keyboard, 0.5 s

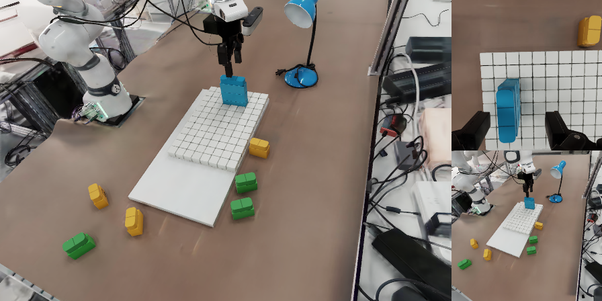R -35 511 803, 2 100 -3, -39 -2 -92, 63. Camera 722, -9 75 65, 99 12 0

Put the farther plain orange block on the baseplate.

> d34 f58 s112 e3 x1
